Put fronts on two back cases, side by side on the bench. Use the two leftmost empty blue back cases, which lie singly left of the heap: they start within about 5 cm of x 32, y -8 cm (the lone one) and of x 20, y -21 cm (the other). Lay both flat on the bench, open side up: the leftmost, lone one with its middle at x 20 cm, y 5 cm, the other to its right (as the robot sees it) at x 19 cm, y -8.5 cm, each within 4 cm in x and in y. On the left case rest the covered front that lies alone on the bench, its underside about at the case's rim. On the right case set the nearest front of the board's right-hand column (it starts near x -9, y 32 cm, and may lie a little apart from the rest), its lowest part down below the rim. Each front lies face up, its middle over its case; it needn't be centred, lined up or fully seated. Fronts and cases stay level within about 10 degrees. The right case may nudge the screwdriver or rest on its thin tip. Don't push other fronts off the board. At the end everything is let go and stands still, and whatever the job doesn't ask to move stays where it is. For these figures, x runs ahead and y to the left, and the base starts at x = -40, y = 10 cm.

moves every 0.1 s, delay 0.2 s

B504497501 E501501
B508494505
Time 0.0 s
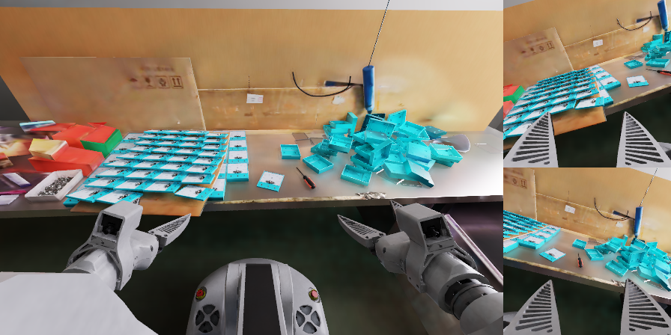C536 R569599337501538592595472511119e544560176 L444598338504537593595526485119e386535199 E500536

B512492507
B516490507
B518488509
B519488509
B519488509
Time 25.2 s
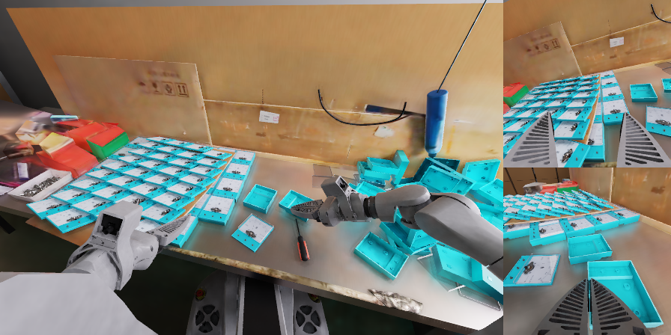C537 R535638372435559547559501581002e610585250 L445599336502538593596526487119e390535196 E500536

R498506499501499500498
R499504499
R498502498
R498503497
R498503497
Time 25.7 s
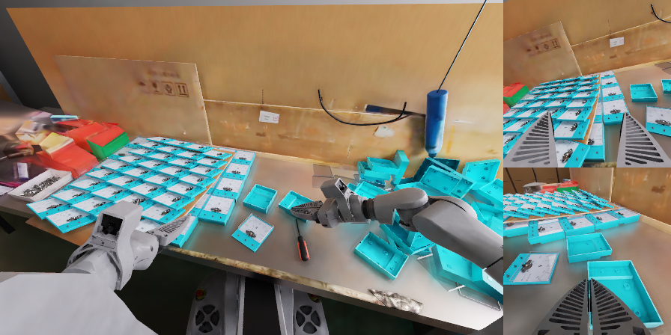C537 R535640373434558548559500581002e610585250 L445599336502538593596526487119e390535196 E500536

R498503497
R498503497
R499502498
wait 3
R500500500499500500530 L493504498496502500500
R500499500500500500530 L486508496492503500500
R500488501500500500522 L481513492488504499500e515488475
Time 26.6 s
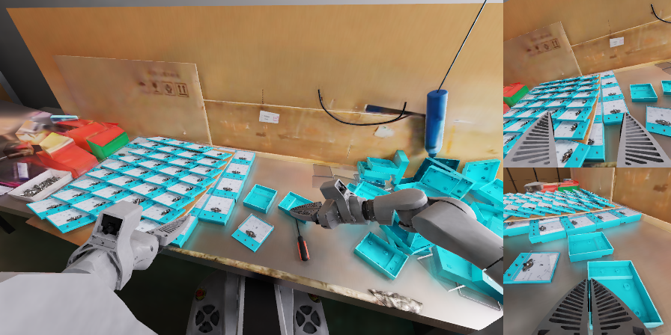C537 R534641372434559547558500581010e610585250 L444599337504539592595526485119e391534195 E500536

R500477501 L480514491486505499500e517496475
R509470498 L476512492487503500500
R516468494 L479510493488503500500
R513480492 L486508495491503500500e503510498
R517486489 L487508496492503500500e502514500
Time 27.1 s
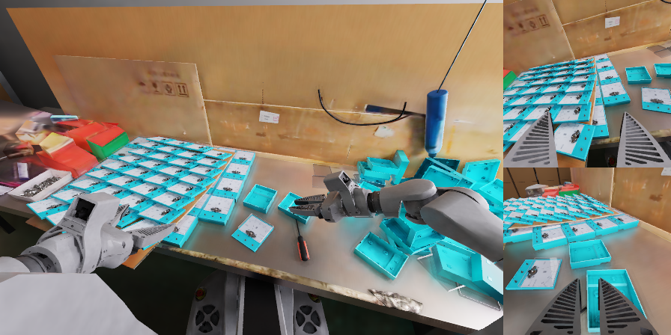C537 R537629372434558548558500581031e613583249 L435604333511558581594520473119e395530189 E500536

R525484486 L485507498492503500500
R527486485 L484508497492503500500
R526488483 L486509496491503500500
R528486483 L485509496490504500500e490503515
R526488483 L486508496491504500500e490504516
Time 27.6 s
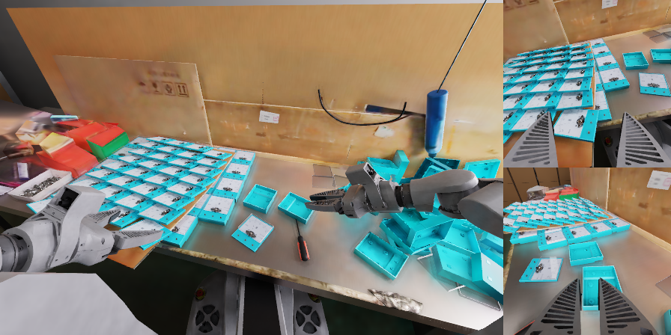C537 R549621367434559548559500581031e618577244 L428608331515569571592515465119e393531192 E500536

R526488483 L485507497492503499500
R528487483 L485508496491503499500
R527488484 L485508496491503500500
R522490486 L487508496491504500500
R519492490 L489508495492504500500
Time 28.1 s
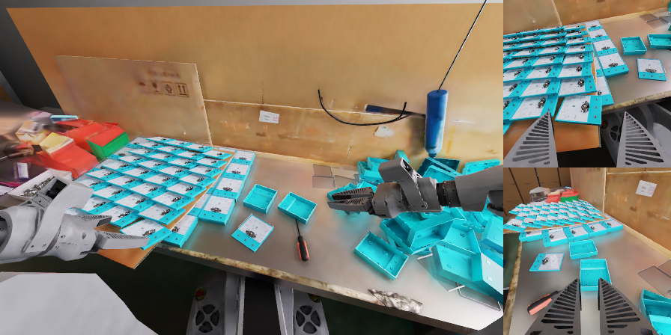C537 R563614360434559547558500581031e622572236 L420612329520579558590509458119e387529199 E500536

R516493492 L489507496493503500500
R514494494 L491506497494502500500
R510496496 L493505498496501501500
R509496497 L493504498497501501500
R508496498 L493503498497501500500
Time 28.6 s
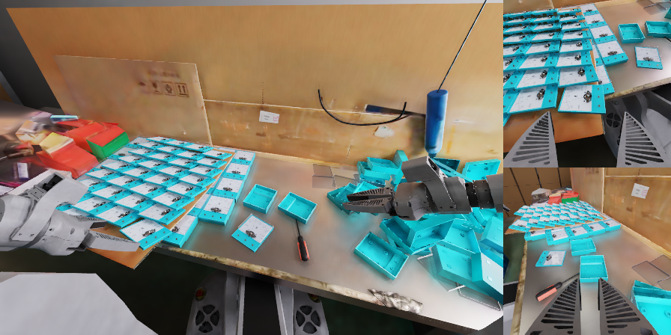C537 R570610356434559547558501581031e622570233 L416615327523584549588503453119e384524207 E500536

R507496498 L494503498497501500500
R506496499 L495503498497501500500
R506497499 L496503498e498503506
R506497499 L495502498498500500500e498504505
R506496499 L496501500498501500500
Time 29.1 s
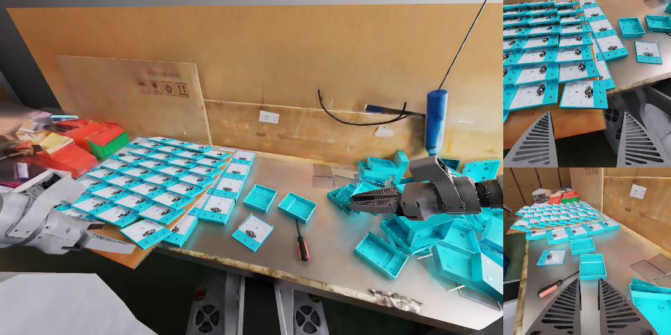C537 R573609355434559547558501581031e623570232 L414616326524586544587501451119e382522210 E500536

R505497499 L496501500
R504498500e504494498 L498501500
R503498500e504494499
R501498500
R500498501
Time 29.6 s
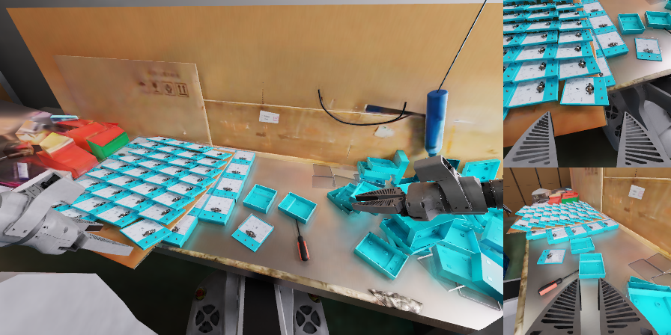C537 R574609354434559547558501581031e623569231 L413617326525587542587500450119e382523211 E500536

R500497502
R500497501
R500498501
hold
hold
hold
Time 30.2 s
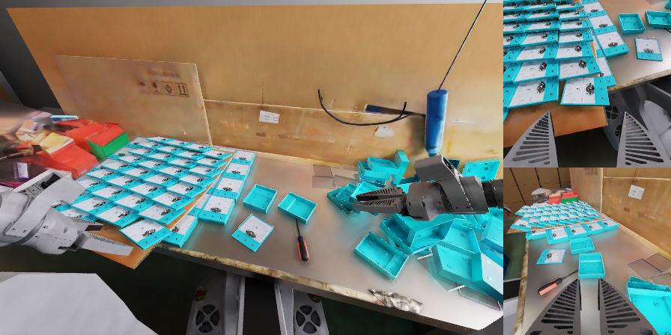C537 R574608354434559547558501581031e624568231 L413617326525587543587500450119e382523212 E500536

L501507505
L502514510499500500500
L503516512
L504513511
L504511509
L504509507
L503505505
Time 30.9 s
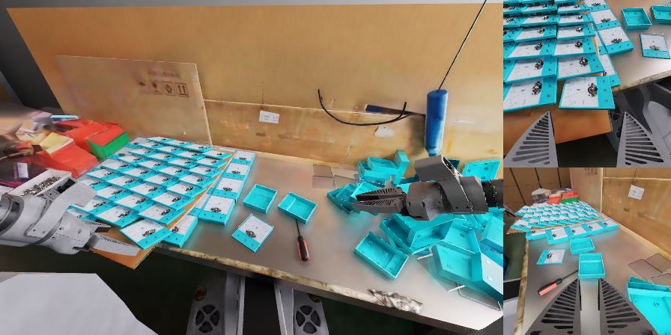C537 R574608354434559547558501581031e624568231 L414624330524588542587500450119e380524217 E500536

L502504504
L503504503
L503504503
L502504503
L502504503
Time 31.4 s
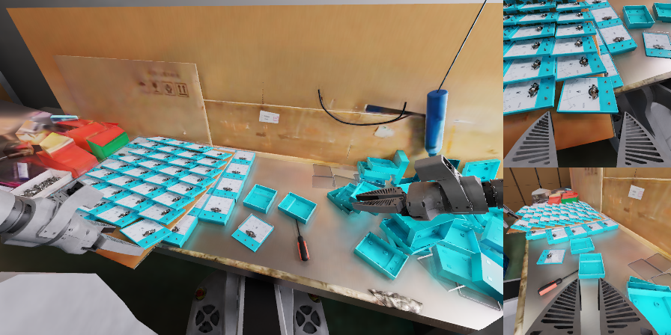C537 R574608354434559547558501581031e624568231 L415627331524588542587500450119e380524220 E500536

L502504503
L503503502
L502501501
hold
hold
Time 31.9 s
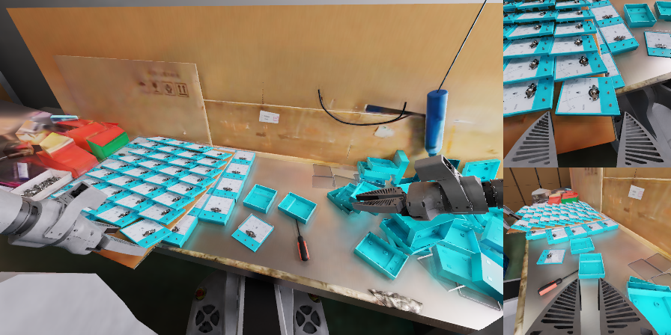C537 R574608354434559547558501581031e624568231 L415629332524588542587500450119e379525221 E500536

hold
L501500501500500500479
L501500501500500500479
L500500500500500500490
L500500500500500500491
L500500500500500500491
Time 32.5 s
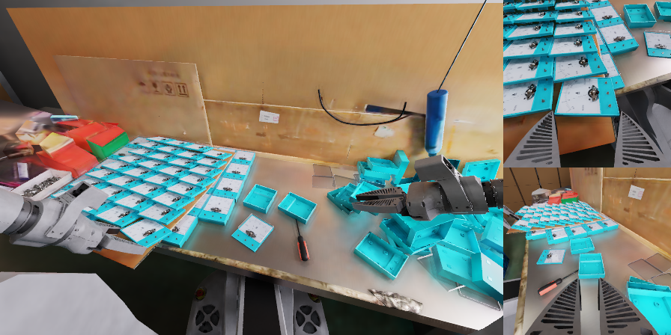C537 R574608354434559547558501581031e624568231 L415629333524588542587500450108e380524220 E500536

L498498488
L496496477
L495484470
L496472470
L509470489500500500490e505504485
L522471507501501499490e498507508
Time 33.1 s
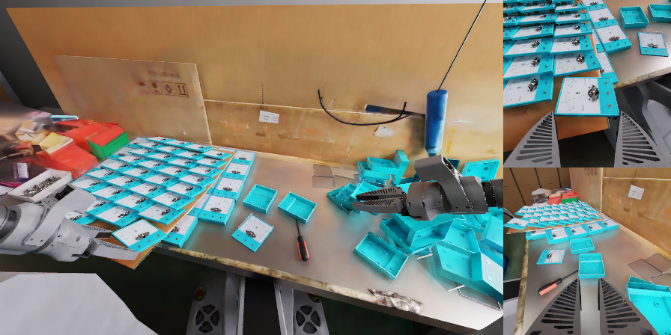C537 R574608354434559547558501581031e624568231 L414621324525587543587500450108e381524214 E500536

L529478522503502499490
L529491525503502500490
L530497525502502499490
L516496517e496488519
L517497514503502500490e497484515
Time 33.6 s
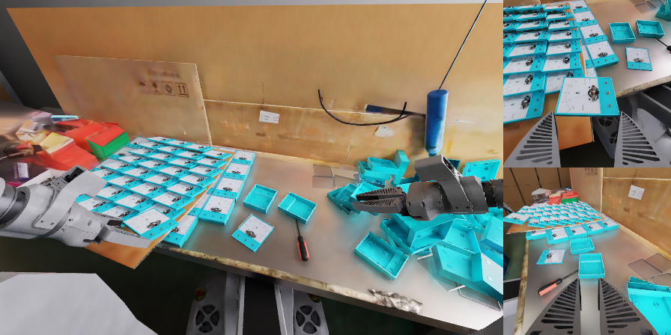C537 R574608354434559547558501581031e624568231 L428614331528586544586498449108e380525218 E500536

L528504511502503499490
L536503513502504498490
L522499510502503499490
L522499509502504499490
L530501509502505499490
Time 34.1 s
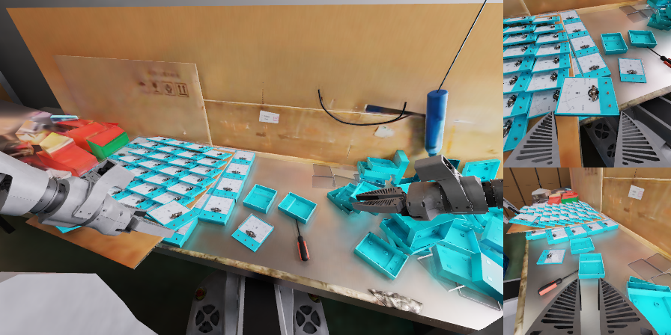C537 R574608354434559547558501581031e624568231 L439614337531583546584499445108e379522227 E500536

L537500510503506498490
L523499507502504499490
L524500505502504499490
L531501506502504499490
L539501507503506498490
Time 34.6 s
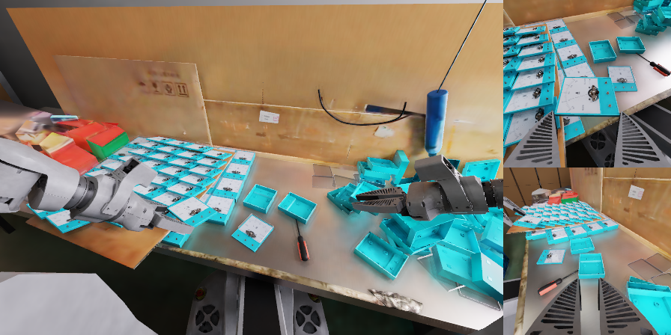C537 R574608354434559547558501581031e624568231 L451615341536581546580499440108e379520236 E500536

L525500505502504499490
L524501505502503499490
L531503506502503498490e504498523
L538505507503504498490
L523496510504502499490
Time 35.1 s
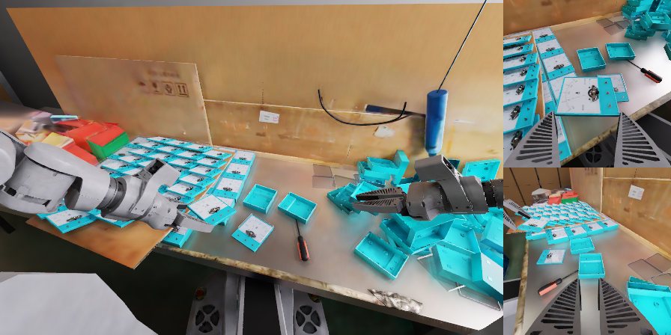C537 R574608354434559547558501581031e624568231 L466618343541579545576497435108e379519245 E500536

L525487519506501499490
L533498513504501499490
L541494520506502499490e500537535
L534486525508501499490e500538527
L543486525508502498490e504561529
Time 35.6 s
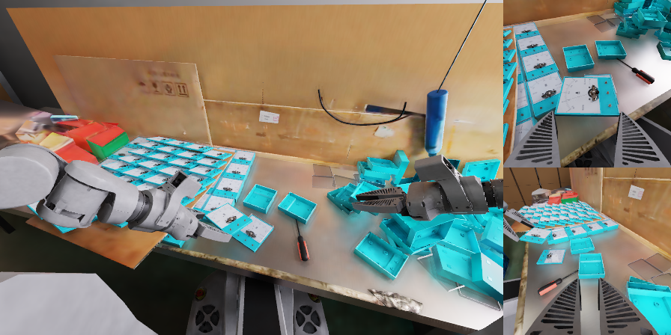C537 R574608354434559547558501581031e624568231 L476624342543579544575496434108e381527255 E500536

L551487524508502497490e511572531
L553487524508501497490e518566531
L533489515505501497490
L526495511504500498490
L529505509503499499490
